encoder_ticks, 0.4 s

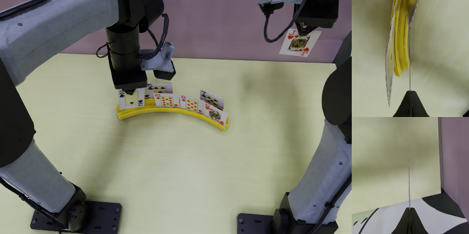R joints 2 113 123 -94 7 -78, 380 -241 227, 10 -12 -99, 98 -18 12, 0. L joints -23 99 83 -79 -5 47, 275 130 133, -5 12 -99, -94 -34 0, 1. Camera -39 -24 611, 46 7 -89, 8 -100 -4
2066,3337,3445,980,2131,1159,0,1784,3180,2993,1149,1987,2584,1

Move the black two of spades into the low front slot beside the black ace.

2066,3337,3445,980,2132,1159,0,1793,3195,2972,1187,1988,2594,0
